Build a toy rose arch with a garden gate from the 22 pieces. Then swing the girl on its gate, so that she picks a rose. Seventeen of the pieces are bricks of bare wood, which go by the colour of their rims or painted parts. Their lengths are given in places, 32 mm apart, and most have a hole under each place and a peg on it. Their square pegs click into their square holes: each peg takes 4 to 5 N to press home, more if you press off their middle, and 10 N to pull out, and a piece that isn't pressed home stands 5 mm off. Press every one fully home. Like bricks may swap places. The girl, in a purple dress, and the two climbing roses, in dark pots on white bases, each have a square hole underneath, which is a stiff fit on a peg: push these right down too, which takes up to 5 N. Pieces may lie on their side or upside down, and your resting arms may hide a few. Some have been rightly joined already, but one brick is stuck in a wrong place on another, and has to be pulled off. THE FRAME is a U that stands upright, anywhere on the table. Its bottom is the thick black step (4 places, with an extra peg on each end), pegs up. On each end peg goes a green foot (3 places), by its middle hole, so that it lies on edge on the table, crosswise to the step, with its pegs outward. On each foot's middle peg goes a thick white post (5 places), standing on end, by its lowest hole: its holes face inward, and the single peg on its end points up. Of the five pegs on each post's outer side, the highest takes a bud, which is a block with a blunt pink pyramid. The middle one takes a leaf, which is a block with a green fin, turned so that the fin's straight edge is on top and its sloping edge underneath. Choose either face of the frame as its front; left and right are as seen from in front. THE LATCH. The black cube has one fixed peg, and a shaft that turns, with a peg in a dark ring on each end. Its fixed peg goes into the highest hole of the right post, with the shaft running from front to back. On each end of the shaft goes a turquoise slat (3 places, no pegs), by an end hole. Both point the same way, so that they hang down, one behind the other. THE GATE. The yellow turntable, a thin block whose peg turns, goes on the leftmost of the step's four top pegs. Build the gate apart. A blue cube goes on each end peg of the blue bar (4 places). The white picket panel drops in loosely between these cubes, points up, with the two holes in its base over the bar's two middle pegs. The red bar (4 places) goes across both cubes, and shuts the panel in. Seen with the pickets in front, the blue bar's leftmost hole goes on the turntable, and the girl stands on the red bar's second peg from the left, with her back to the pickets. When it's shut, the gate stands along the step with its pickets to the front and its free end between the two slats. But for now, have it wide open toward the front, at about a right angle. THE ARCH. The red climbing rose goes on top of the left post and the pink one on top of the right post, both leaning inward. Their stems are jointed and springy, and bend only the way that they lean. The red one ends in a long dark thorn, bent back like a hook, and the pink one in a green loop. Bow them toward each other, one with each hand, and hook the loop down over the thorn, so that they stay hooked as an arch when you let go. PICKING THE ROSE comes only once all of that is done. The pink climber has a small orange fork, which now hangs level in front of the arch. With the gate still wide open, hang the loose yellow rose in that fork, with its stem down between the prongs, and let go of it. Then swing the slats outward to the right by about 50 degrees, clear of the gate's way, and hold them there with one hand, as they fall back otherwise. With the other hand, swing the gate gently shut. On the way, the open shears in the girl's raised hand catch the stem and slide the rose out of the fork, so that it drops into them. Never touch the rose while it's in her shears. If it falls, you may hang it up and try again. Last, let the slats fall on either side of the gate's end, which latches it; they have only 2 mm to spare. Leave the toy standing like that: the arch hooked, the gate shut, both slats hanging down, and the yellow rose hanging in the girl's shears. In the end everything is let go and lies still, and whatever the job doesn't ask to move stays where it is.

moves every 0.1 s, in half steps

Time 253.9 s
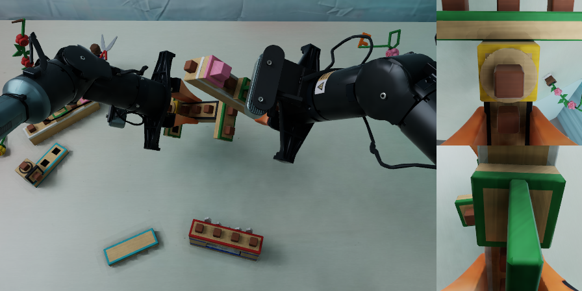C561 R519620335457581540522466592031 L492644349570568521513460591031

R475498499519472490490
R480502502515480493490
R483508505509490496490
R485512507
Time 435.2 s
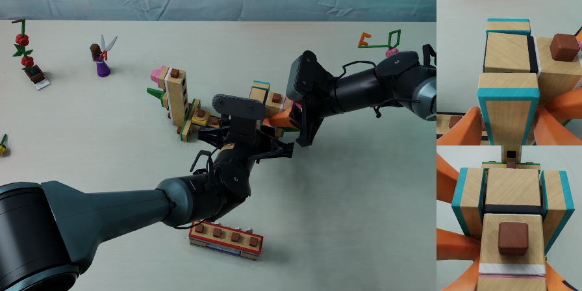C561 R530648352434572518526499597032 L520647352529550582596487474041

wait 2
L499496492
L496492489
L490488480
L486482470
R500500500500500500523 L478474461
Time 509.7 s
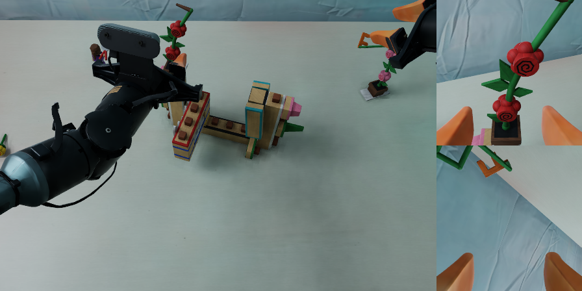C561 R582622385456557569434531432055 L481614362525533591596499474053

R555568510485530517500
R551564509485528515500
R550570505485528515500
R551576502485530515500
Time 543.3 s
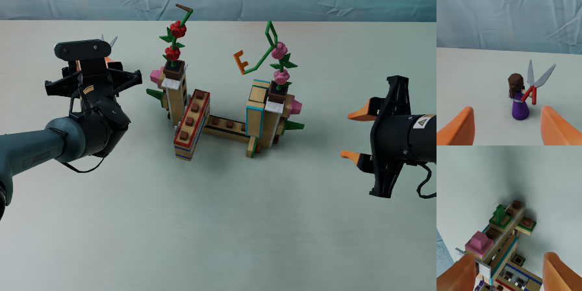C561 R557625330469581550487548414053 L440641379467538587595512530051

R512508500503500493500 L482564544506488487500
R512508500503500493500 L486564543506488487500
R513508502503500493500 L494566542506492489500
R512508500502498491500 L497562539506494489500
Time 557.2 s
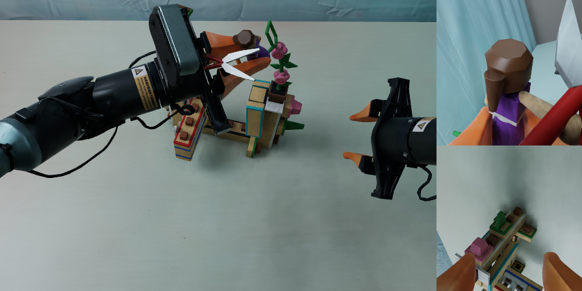C561 R558626330472581551488550414053 L517588338594495534534530411024

L528570485492514512490
L526572485492514512490
L525578483490516512490
L528592478490518514490
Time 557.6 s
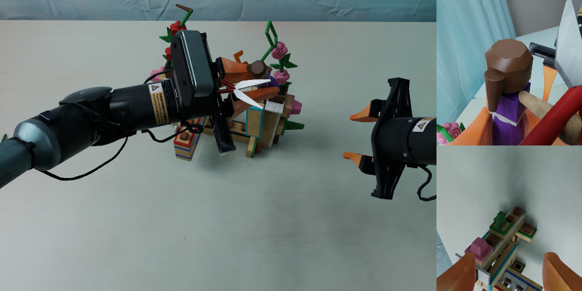C561 R558626330472581551488550414053 L522599335597502525524528407024

L521572484492512512490
L520574486492512512490
L519580484490512512490
L523594481488514512490
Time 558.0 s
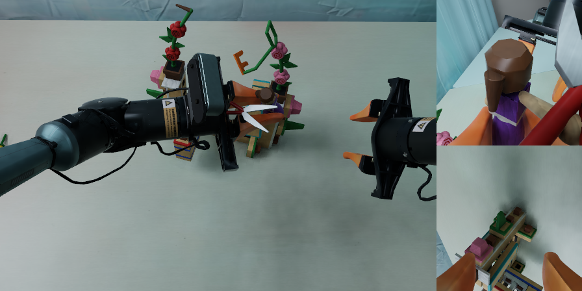C561 R558626330472581551488550414053 L525610332598508518515524404024

L516574487492510510490
L514574487490510510490
L515580485490510512490
L517594481486510513490
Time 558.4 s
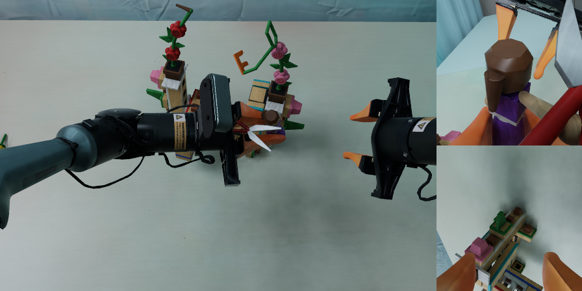C561 R558626330472581551488550414053 L528621329598514512509519402024

L512576486490508510490
L510576486490506510490
L510582486488506512490
L511596484486508513490
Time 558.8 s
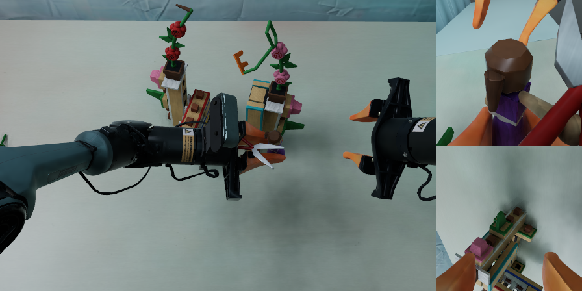C561 R558626330472581551488550414053 L530632327598520507504514401024

L506574487490506510490
L504576487490504510490
L505582485488502512490
L507596484487502515490
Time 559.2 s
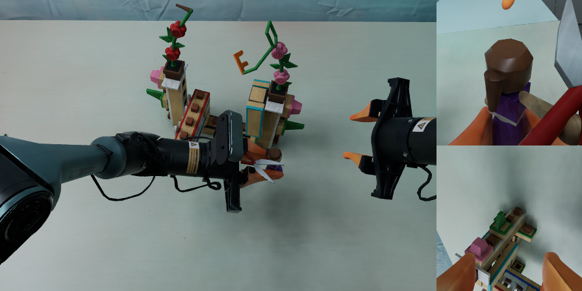C561 R558626330472581551488550414053 L531644324597526503501508400024

L504574489490500510490
L501576494490498512490
L501578496490496514490
L501582494488496514490
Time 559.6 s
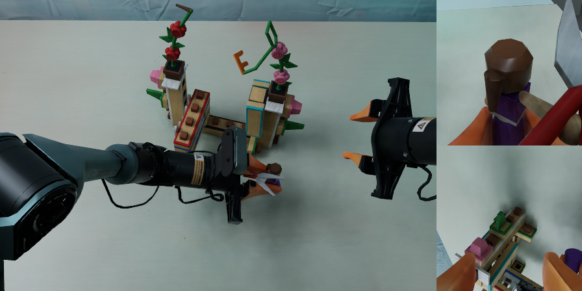C561 R558626330472581551488550414053 L532654322595531501500502400024

L499568496492496512490
L498560498494496511490
L498552500496494509490
L498550500498494509490
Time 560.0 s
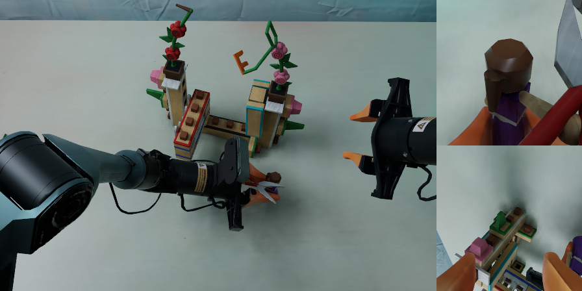C561 R558626330472581551488550414053 L533661322594534501501499400024

L498546502498494509490
L498540500498496509490
L496538501497498507490
L496536503499498506490
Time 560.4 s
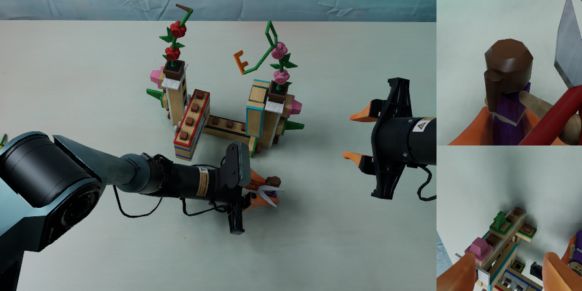C561 R558626330472581551488550414053 L533665321593537502502498400024

L496536503
L499534504
L498528502
L498520502
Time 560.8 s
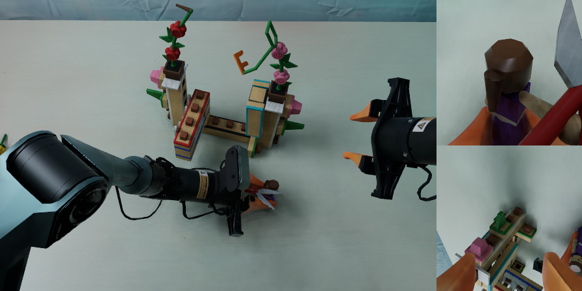C561 R558626330472581551488550414053 L533669322593538502503498400024

L500512502
L500512502
L500512502
L498510502
L498512502
L500510502
L498510502
L498510502
L498510502
L500510502
L498512502
L498510502
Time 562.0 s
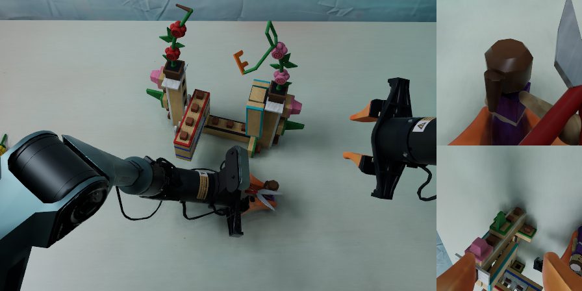C561 R558626330472581551488550414053 L533669322592538502503499400024

L500508502
L500508502
L500508502
L500508502
L500506502
L500506502
L500504502
L500504502
L500504502
L500504502
L500504502
L500504502
L500504500
L498504500
hold
L498504500500500500525
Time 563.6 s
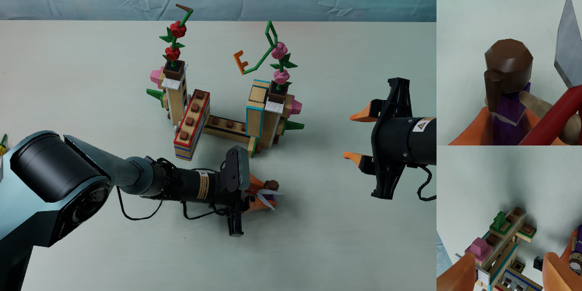C561 R558626330472581551488550414053 L533670322592538502503499400027

L498504500500500500525
L498504498498500500520
L500500500
hold
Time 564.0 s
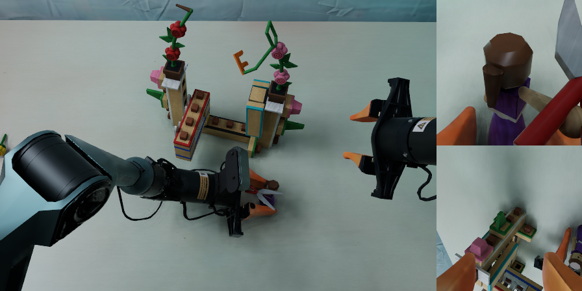C561 R558626330472581551488550414053 L533670322592538502503499400048

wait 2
L479492498
L459486498
L448478473500504500500
L444466454502508500500
L466464429504512499500
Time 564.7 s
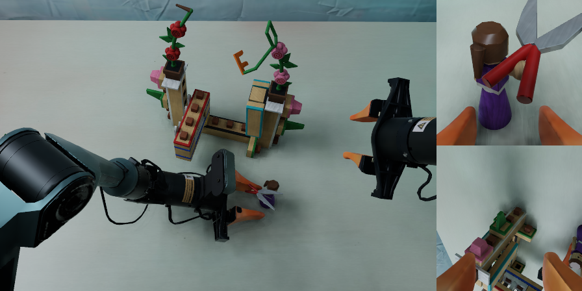C561 R558626330472581551488550414053 L526668318592539500502497400048

L484466416504514497500
L495470411504514497500
L500476435502510498500
L498460427500506498500
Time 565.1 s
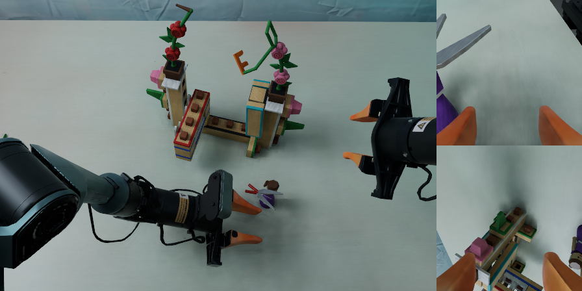C561 R558626330472581551488550414053 L524664305592539494495498400048

L495442411498504498500
L495414422493490497500
L495398444491478496500
L494402491486464492500
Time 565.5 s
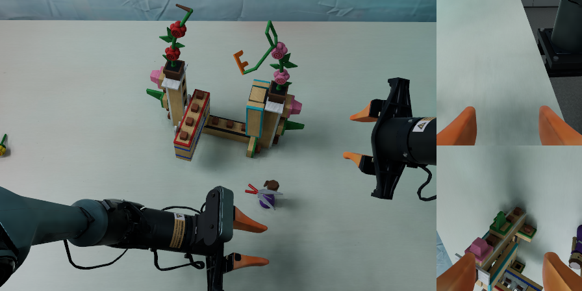C561 R558626330472581551488550414053 L525649294594535498499497400048

L492412524484456491500
L490432545484452489500
L486444554483450487500
L480462557486452488500
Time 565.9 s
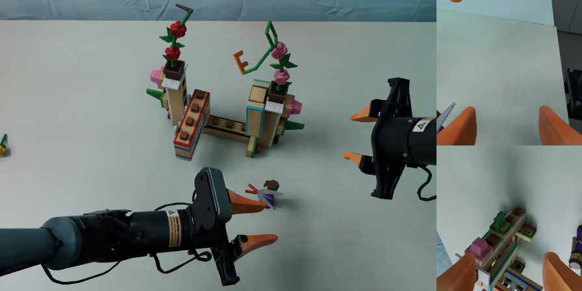C561 R558626330472581551488550414053 L524637301594529520525488404048

L477474559488452488500
L471494561491452494500
L467508561491450496500
L456530559494450503500
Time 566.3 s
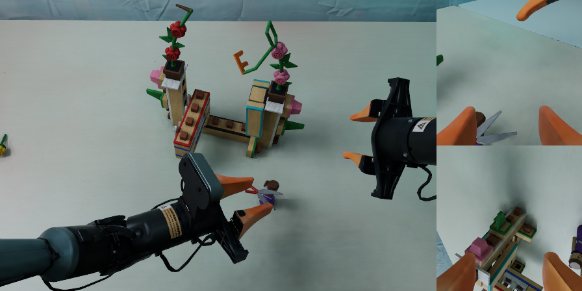C561 R558626330472581551488550414053 L520636312586526544549481415048

L450548558496450509500
L462544538498468509500
L463550529500472512500
L460558526503472518500
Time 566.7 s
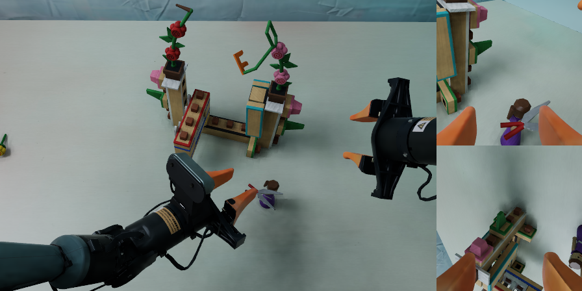C561 R558626330472581551488550414053 L513643318574531560566483427048

L463554521503476518500
L457562518504476522500
L454568513507476525500
L461560507509480525500
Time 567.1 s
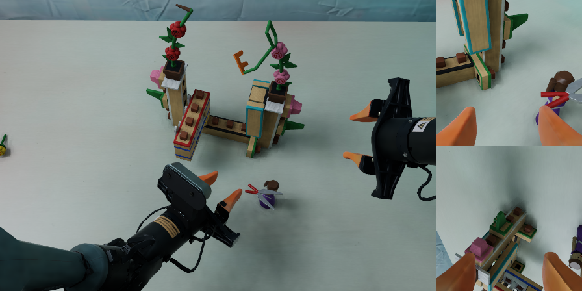C561 R558626330472581551488550414053 L507653321561537570577493437048

L481566497509486525500
L504570487510494522500
L513560483510498519500
L541534480505506505500
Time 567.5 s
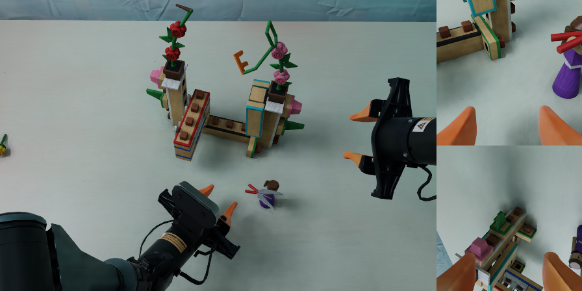C561 R558626330472581551488550414053 L507664319553541574580506440048

L557514481501510496500
L563504480499512492500
L548502483499510492500
L542502484497510493500
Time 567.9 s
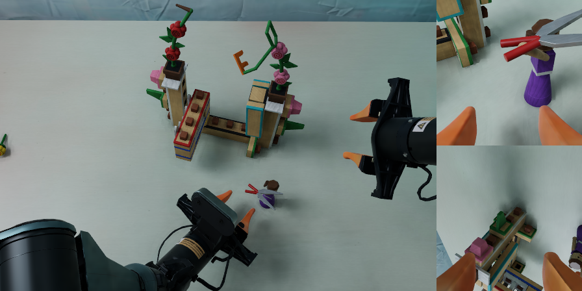C561 R558626330472581551488550414053 L516665317558539572577504436048

L538504485495510495500
L536502487495510495500
L530502486495508495500
L522504488495506497500
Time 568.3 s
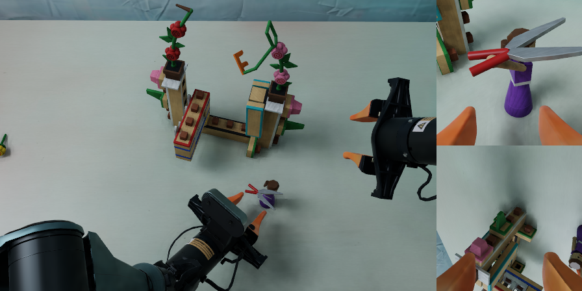C561 R558626330472581551488550414053 L521664316561537569575500434048

L517508495496506499500
L516510501
L515510505
L514510508
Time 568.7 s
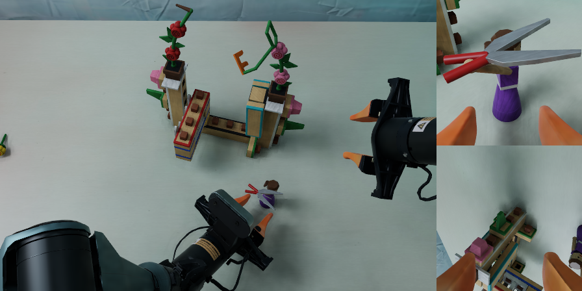C561 R558626330472581551488550414053 L524665316563538568573499432048

L507510507
L503508504
L500506502
L500504502
L500504500
L500504500
L500504500
L500504500
L500504500
L500504500
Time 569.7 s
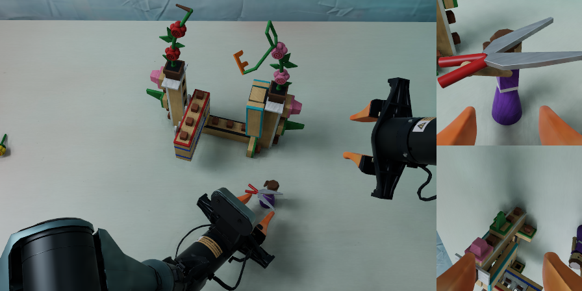C561 R558626330472581551488550414053 L525666317563538567573499432048

hold
hold
hold
hold
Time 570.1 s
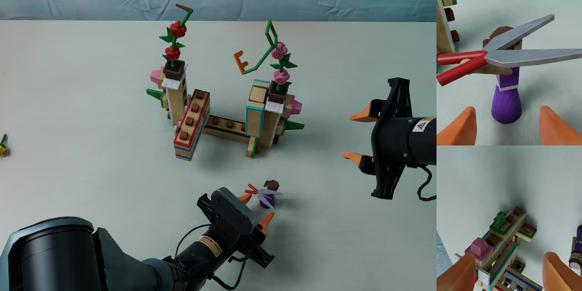C561 R558626330472581551488550414053 L525666317564539567573499431048

hold
L510504512
L518504521502500498500
L518506519
L516506517
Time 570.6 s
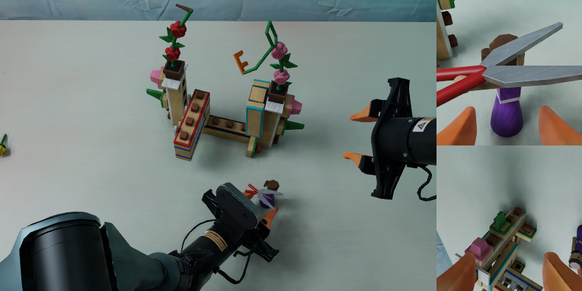C561 R558626330472581551488550414053 L527667319564538567573498432048

L515508515
L510506510
L508506509
L508506509
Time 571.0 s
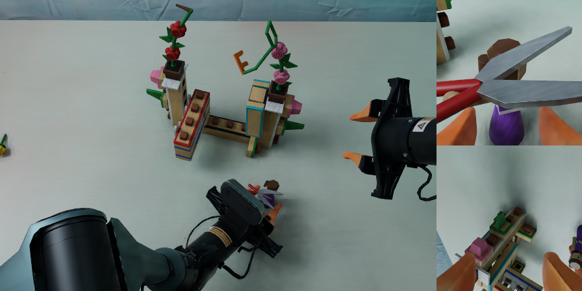C561 R558626330472581551488550414053 L529668321564538567573498432048

L510508510
L507506507
L505504505
L505504505
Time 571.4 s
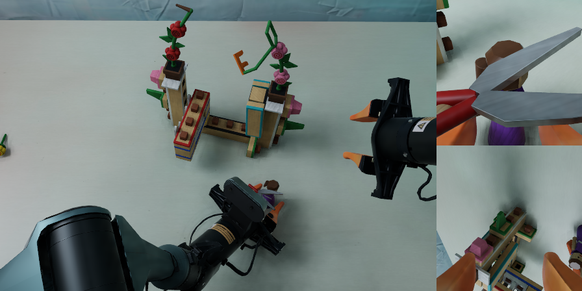C561 R558626330472581551488550414053 L530669323564538567573498432048

L505504505
L505504505
L505504503500502502484
L502502502500502502484
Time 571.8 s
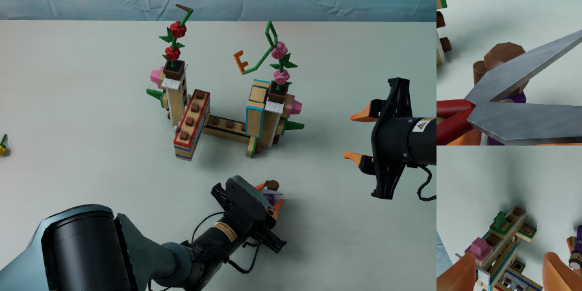C561 R558626330472581551488550414053 L531669323564538567573498431037

L500502500500502502492
hold
hold
hold
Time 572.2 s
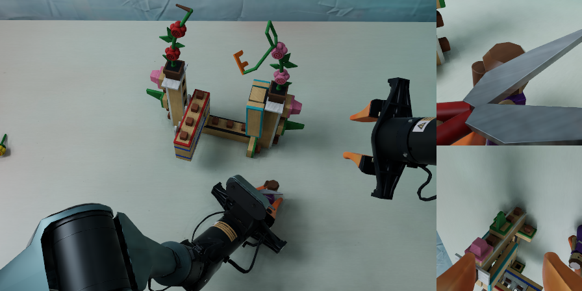C561 R558626330472581551488550414053 L531669324564538566572498431033

L500500500502500500467
L500500500502500500467
L500500500502500500476
L500500500502500500477
L500500500500500500477
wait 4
L500480500
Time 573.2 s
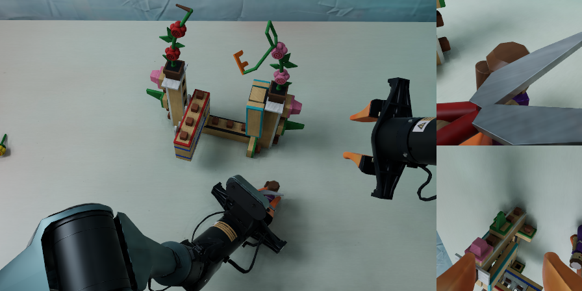C561 R558626330472581551488550414053 L531670324564538566572498431024

L500460500
L510438488496506499490
L520420476493510493490
L519428474493510493490
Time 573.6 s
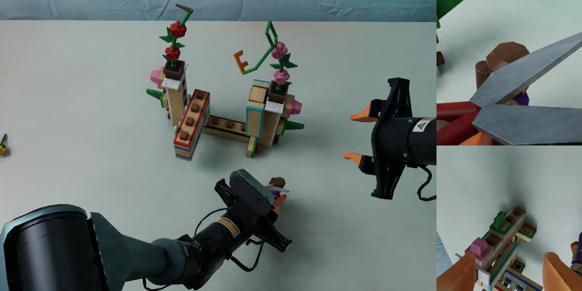C561 R558626330472581551488550414053 L533662322567540563570494429024

L521432461486516492490
L527432448482522493490
L528434446482522491490
L518430446480522494490
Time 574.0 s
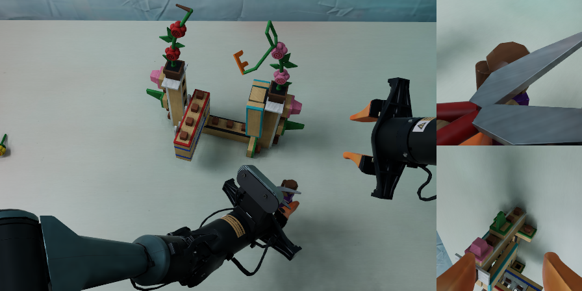C561 R558626330472581551488550414053 L537653315574544551562485423024

L508422446481520496490
L502420447482520499490
R481466510506486497500 L476408468486512503490
R463430521513472491500 L451398489489504504490
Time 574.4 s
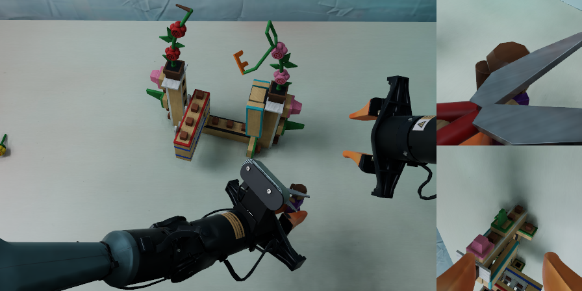C561 R557623331471580552492552415053 L536642308577550539555478420024

R448416526518462488515 L430402526497494505490
R444424525519460484515 L422412551503486504490
R449450520515464485518 L429434566508482500490
R454466515514468487512 L440450568510482498490
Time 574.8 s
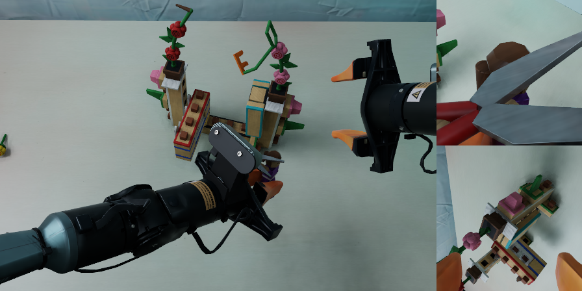C561 R547611335465576555513562423076 L524630316573552545562479424024

R458476514512470488505 L452460566512482498490
R458480512512472490511 L454468568514482497490
R456482513514472489511 L454472570516482499490
R456484514517472491505 L455472572516482497490
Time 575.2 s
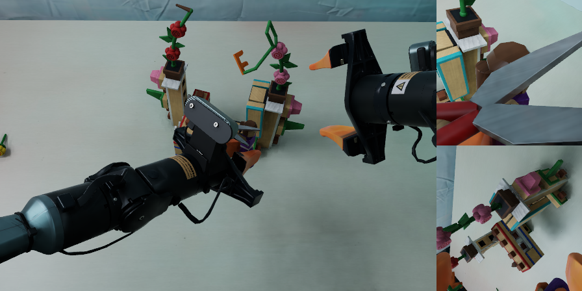C561 R540607336460574554529566431089 L515627328567550555570484430024

R454486515519472490509 L455474574518482497490
R450490516519472490509 L455478576518480497490
R450490516517474493500 L455484574518480499490
R450496514519474492500 L455494576516482501490
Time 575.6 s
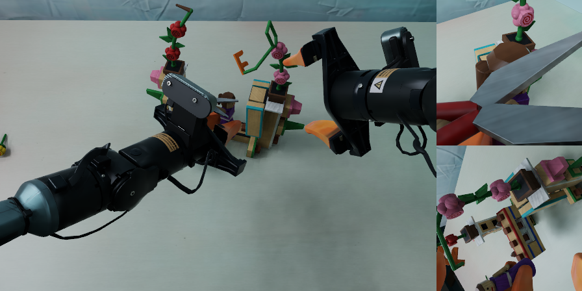C561 R532606337455571554543570443098 L507625339561545566577489437024

R447500512519474492500 L451500576515482501490
R447502510519474492500 L453502574515482501490
R444518507519472492500 L455506572515484501490
R442530503519472492500 L456510569515486501490
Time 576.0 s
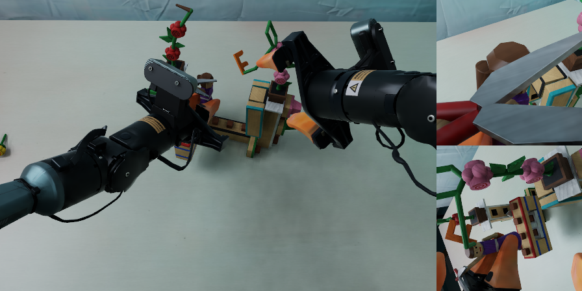C561 R524606337450567555554574459098 L499628351552543574583495444024

R449530501517476493500 L466508557512490500490
R457534500515480493500 L479510539510494498490
R465538498513484495500 L490508524507498497490
R469540500511486496500 L495508517506498497490
